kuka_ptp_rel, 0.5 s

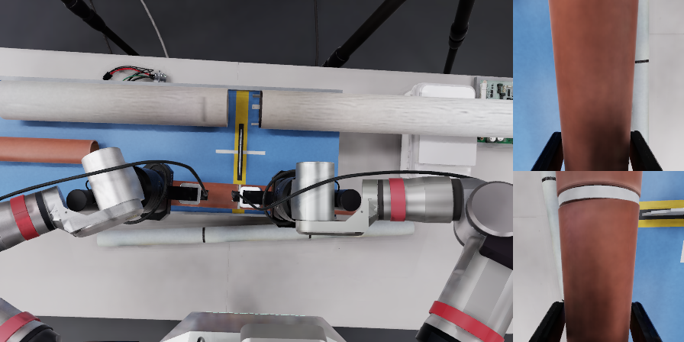R joints -86 -52 88 -119 107 -62 92, 234 -58 202, -9 15 -98, 100 -1 -9, 57. L joints -58 76 -65 -124 -107 -64 -62, 237 208 199, -10 -16 -98, -100 1 9, 57. Camera 309 23 1095, -1 -2 -100, 5 -100 2

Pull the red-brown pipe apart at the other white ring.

R: PTP_REL {A1 -1.68, A2 -0.71, A3 -1.51, A4 1.84, A5 -3.64, A6 -0.72, A7 -3.04}
R: GRIP(15.9)
L: PTP_REL {A1 -2.10, A2 0.08, A3 1.38, A4 1.82, A5 3.50, A6 -1.45, A7 1.48}
L: GRIP(16.2)
